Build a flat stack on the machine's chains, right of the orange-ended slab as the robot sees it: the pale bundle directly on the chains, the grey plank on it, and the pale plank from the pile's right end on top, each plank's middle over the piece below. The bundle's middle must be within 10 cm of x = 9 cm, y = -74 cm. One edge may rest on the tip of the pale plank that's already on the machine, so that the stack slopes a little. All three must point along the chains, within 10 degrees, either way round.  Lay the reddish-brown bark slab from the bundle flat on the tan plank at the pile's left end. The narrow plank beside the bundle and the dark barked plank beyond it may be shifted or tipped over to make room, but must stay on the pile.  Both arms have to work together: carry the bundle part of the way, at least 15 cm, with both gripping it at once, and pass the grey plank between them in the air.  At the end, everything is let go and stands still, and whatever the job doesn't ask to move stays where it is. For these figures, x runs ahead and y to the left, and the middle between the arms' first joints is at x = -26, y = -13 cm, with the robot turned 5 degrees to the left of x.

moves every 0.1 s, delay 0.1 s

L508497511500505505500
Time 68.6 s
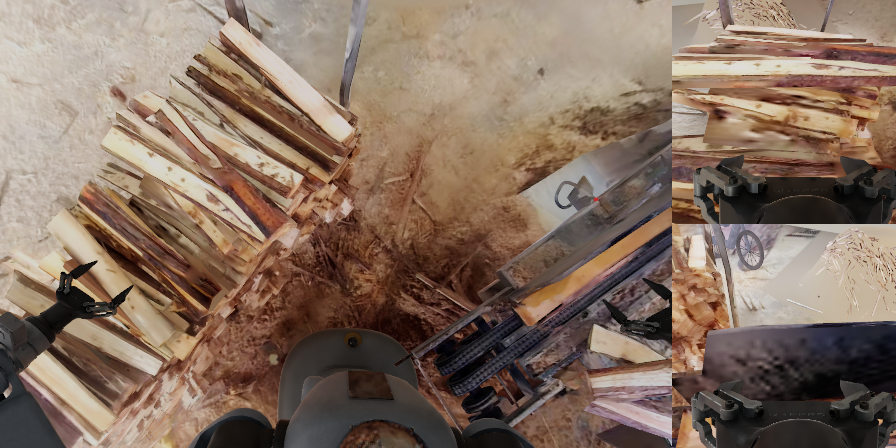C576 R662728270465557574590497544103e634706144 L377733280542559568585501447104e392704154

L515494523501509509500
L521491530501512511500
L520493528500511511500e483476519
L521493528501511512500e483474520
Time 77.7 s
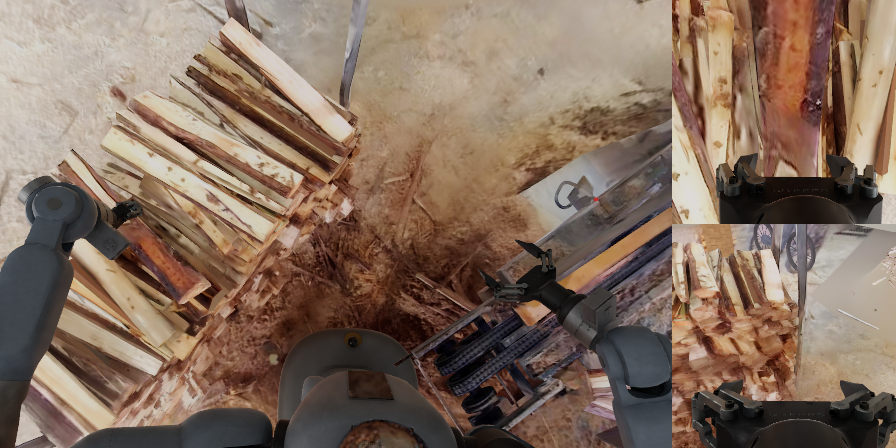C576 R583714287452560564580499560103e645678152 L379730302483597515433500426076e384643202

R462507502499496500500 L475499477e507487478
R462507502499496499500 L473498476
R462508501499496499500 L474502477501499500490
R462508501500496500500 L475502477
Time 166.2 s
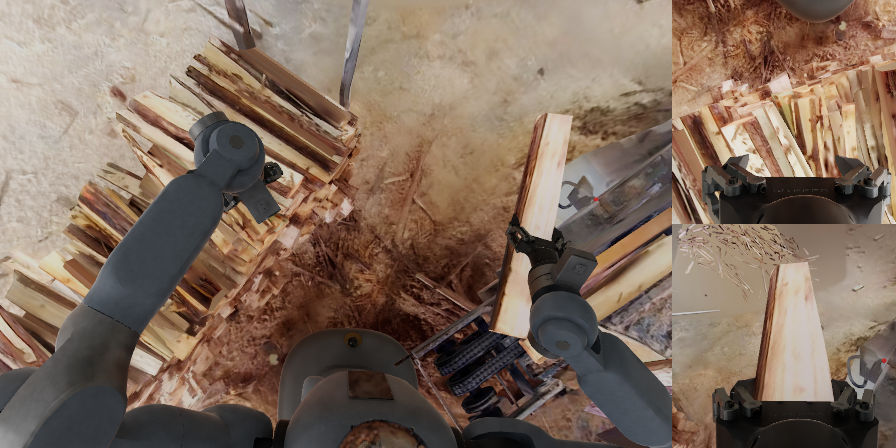C576 R614712304525565571594500467078e655682186 L460704316490598515418500443094e431604227

R538492496502510500490
R538492495502510500490
R539492494502511499490
R538492494502511499490
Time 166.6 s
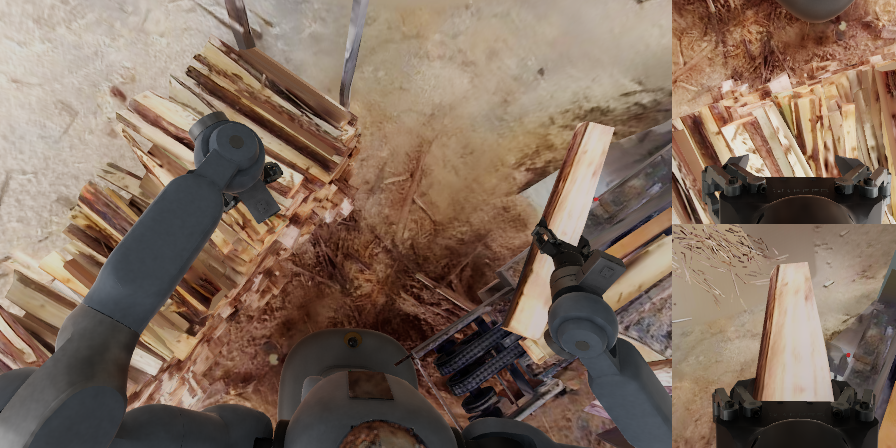C576 R628712301535565567589500454078e654687181 L460704316490598515418500443094e431604227

R537492492501510499490
R538493490501510499490
R537493489502510500490e497503483
R536493486502509500490e496501480
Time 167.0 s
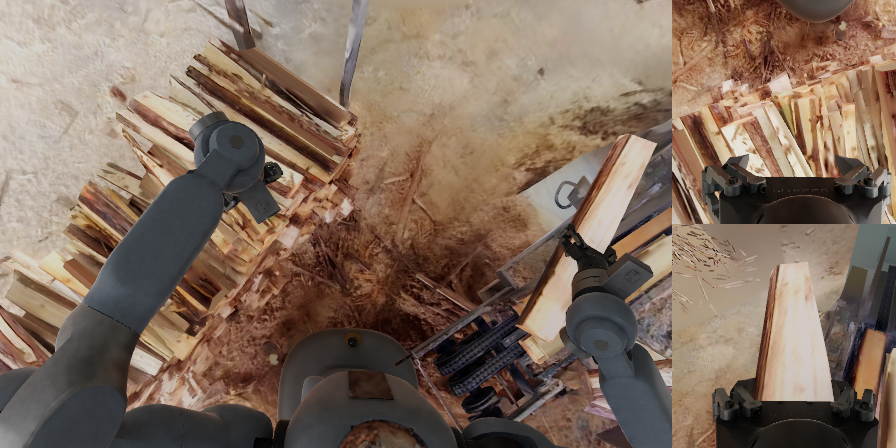C576 R642711296544565562582500442078e652691176 L460704316490598515418500443094e431604227

R536494484501509499490
R535496484501509499490
R534495482502509499490
R533495480501509499490e494499478
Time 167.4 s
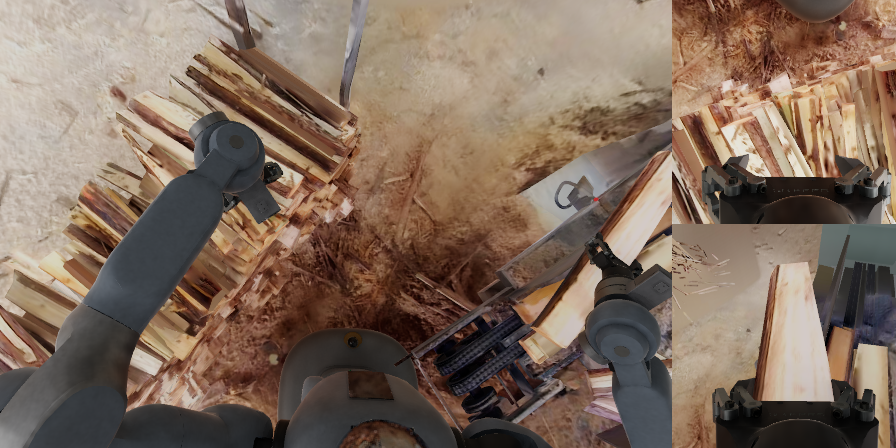C576 R655711288551565556574500433078e650692168 L460704316490598515418500443094e431604227

R532495480501509499490e494493478
R532497480501508499490
R533499478501509499490
R532498479501509499490
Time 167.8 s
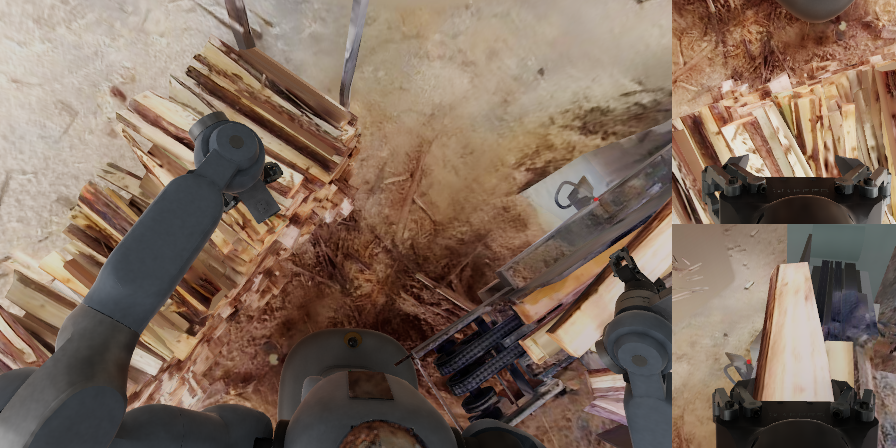C576 R665711281556565551567500426078e648692161 L460704316490598515418500443094e431604227

R530504480501508499490e492489476
R530510480501507499490e490483473
R529514480500507499490
R523520485501506499490
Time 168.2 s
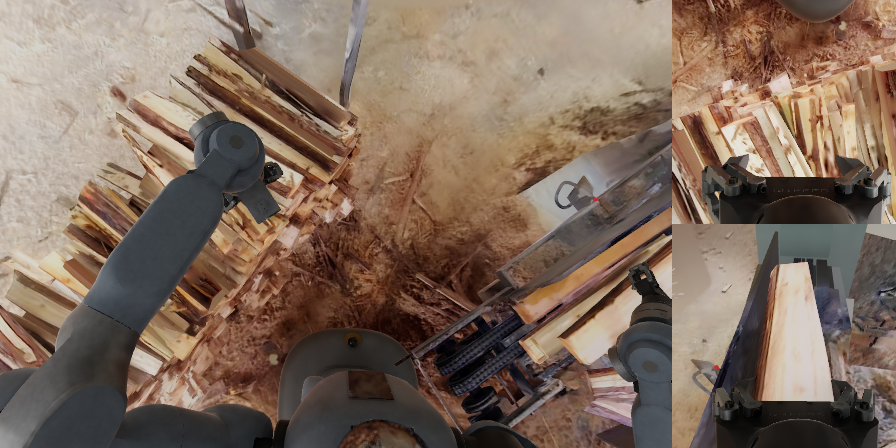C576 R678716271562565544559500419078e643688152 L460704316490598515418500443094e431604227

R517527489501505500490e493486484
R512531490500504500490e494481487
R510530492
R506533496
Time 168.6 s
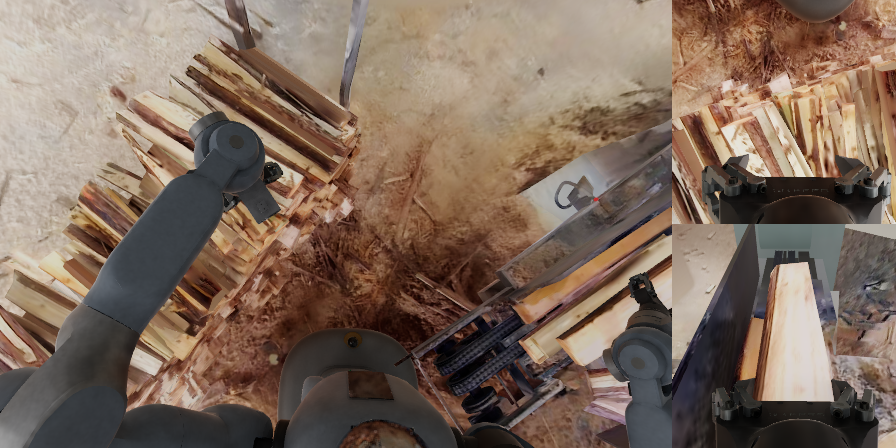C576 R683728268564564542554500416078e641685147 L460704316490598515418500443094e431604227

R503534498
R503533498
R502533499
R501531500
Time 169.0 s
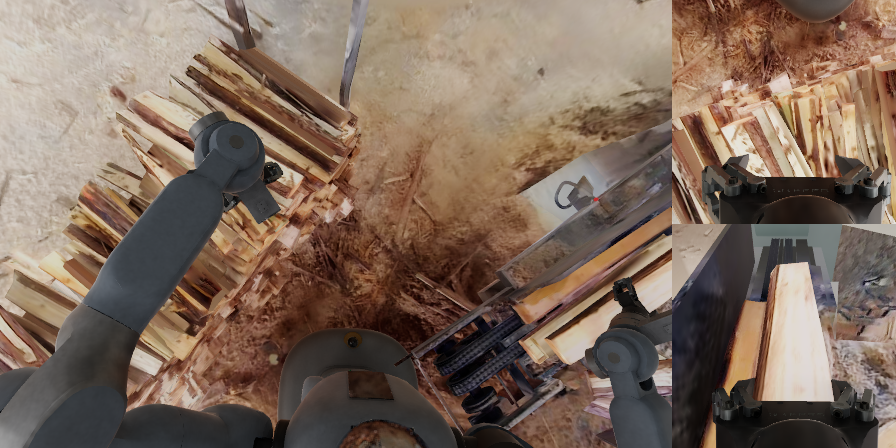C576 R683743267564565541554500416078e641683146 L460704316490598515418500443094e431604227

R501518501
R502514501
R502512503
R501514502
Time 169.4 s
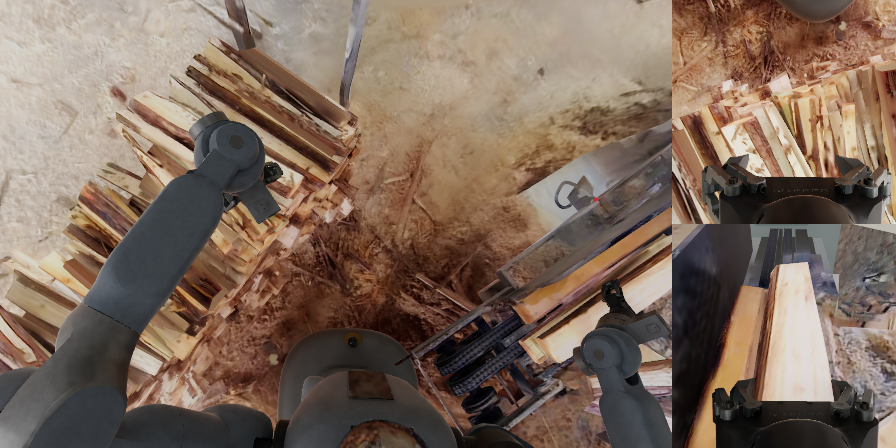C576 R683752266564565541554500416078e642682148 L460704316490598515418500443094e431604227

R502510502
R502507502
R501505502
R501503503
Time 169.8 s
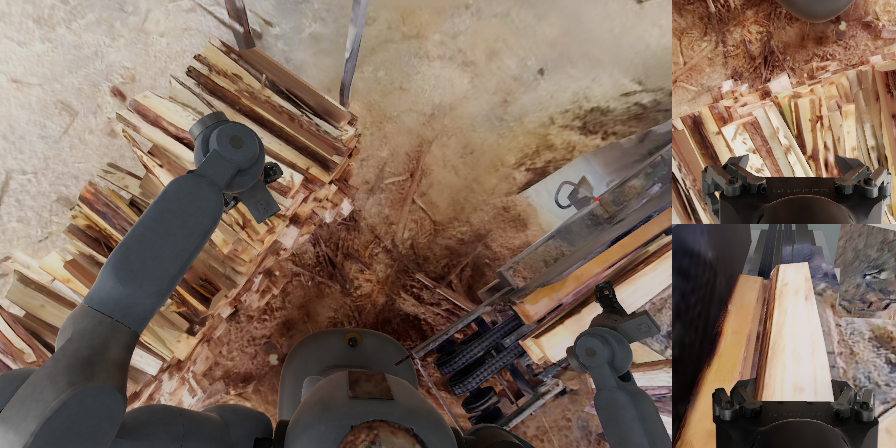C576 R683756266564565541554500416078e643681150 L460704316490598515418500443094e431604227

R501502503
R502502502
R502502502
R502501502
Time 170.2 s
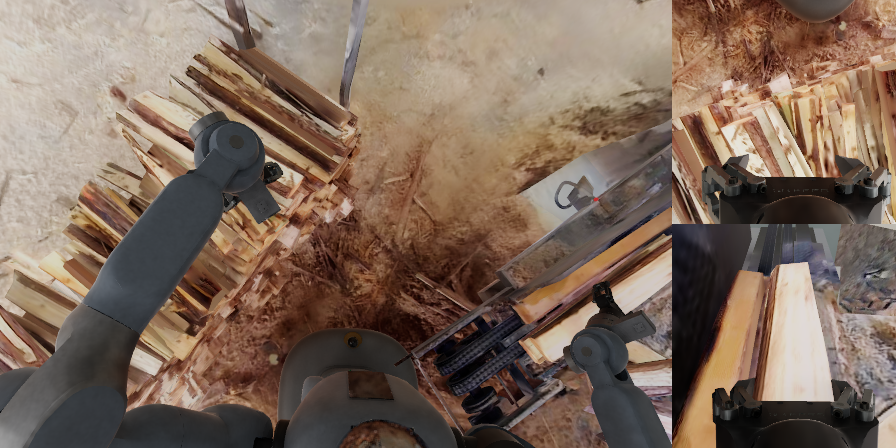C576 R683759266564565541554500416078e643681150 L460704316490598515418500443094e431604227

R501500502
R501499502
R501498502
R501498502
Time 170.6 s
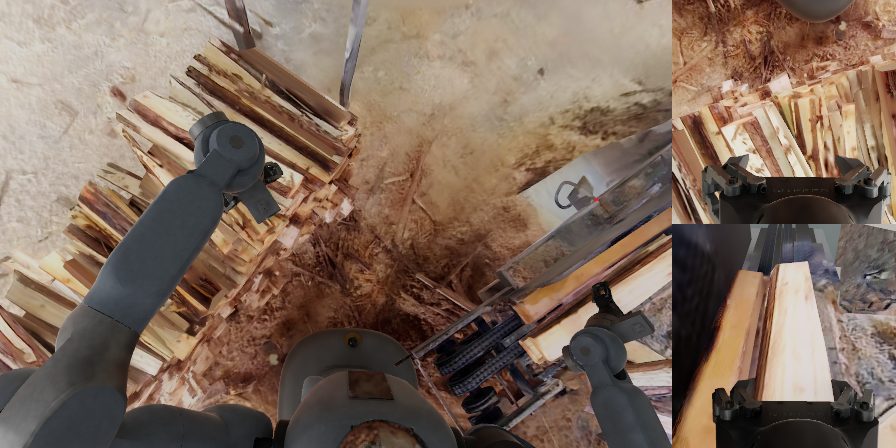C576 R683759267564565541554500416078e644681151 L460704316490598515418500443094e431604227

R501498502
R501498502
R500498501
R500498501
R500500501500500500518
R500501501500500500518
R497487499500500500517
R494474495500500500506
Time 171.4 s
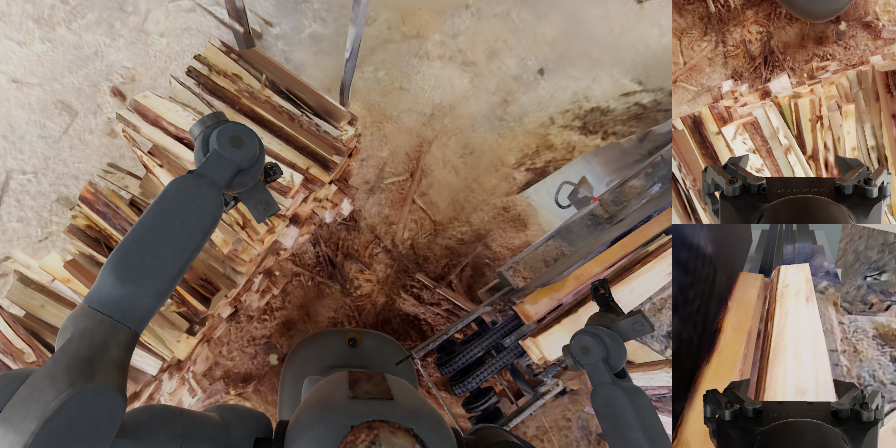C576 R684758267565564541554500416092e644681151 L460704316490598515418500443094e431604227

R492466495
R491466494
R492465495
R492465495
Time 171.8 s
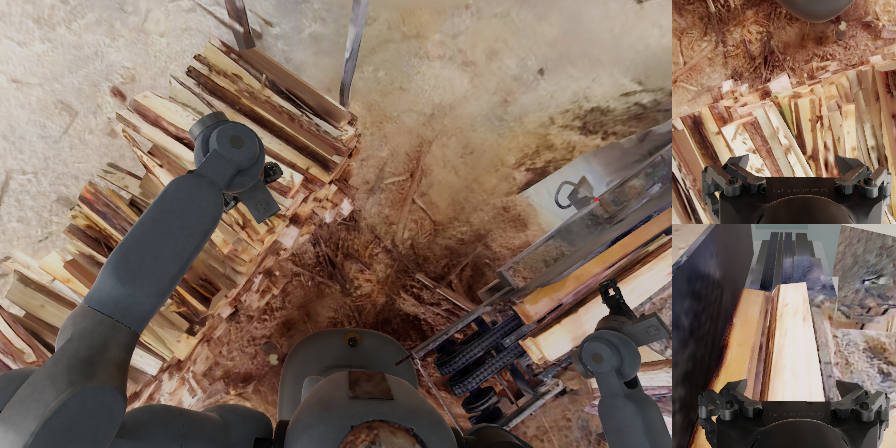C576 R681743265565564541554500416095e640682146 L460704316490598515418500443094e431604227

R494480497
R497494498
R499502497
R499502497
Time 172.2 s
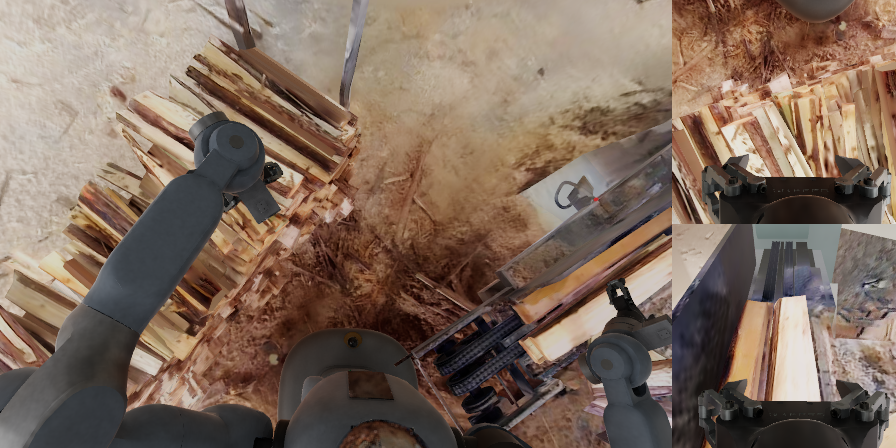C576 R680738265565564542554500416095e639683144 L460704316490598515418500443094e431604227

R499502498
R499502498
R499502498
R499502498
R499502498
R499501498
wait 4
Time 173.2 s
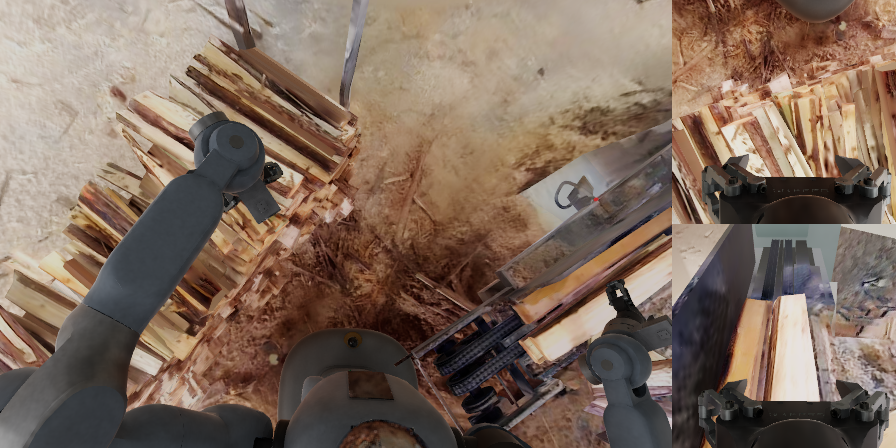C576 R679738264565564542554500416095e639683143 L460704316490598515418500443095e431604227

hold
hold
hold
hold
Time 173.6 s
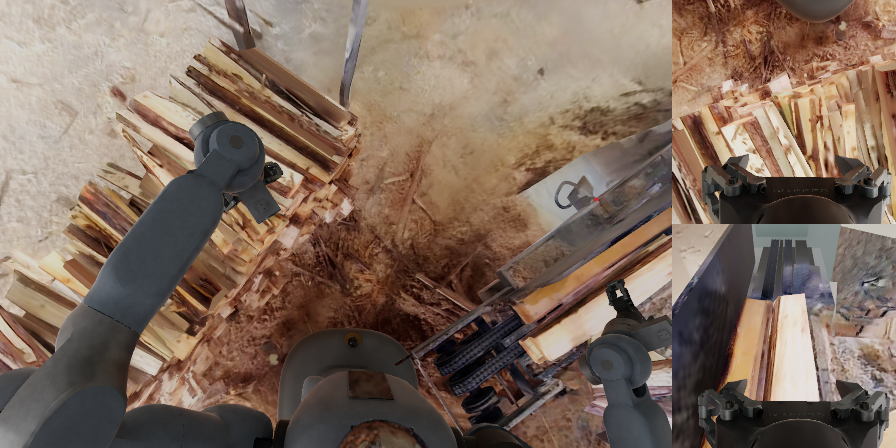C576 R679738264565564542554500416095e639683143 L460704316490598515418500443095e431604227

hold
hold
hold
hold
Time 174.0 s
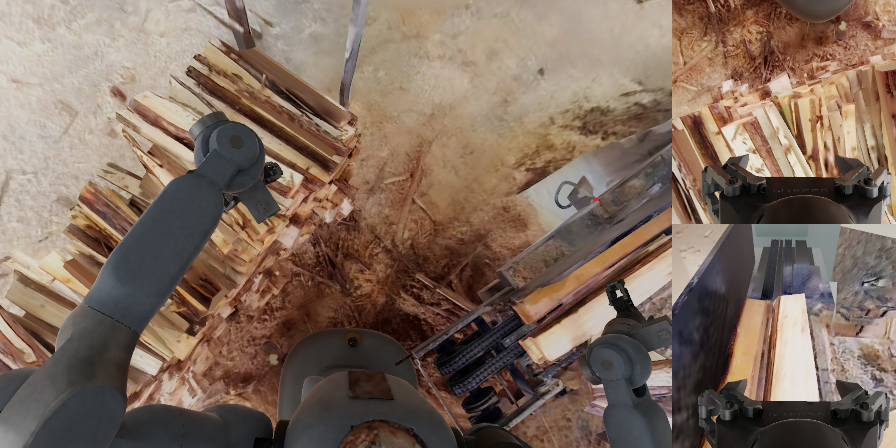C576 R679738264565564541554500416095e639683143 L460704316490598515418500443095e431604227

done
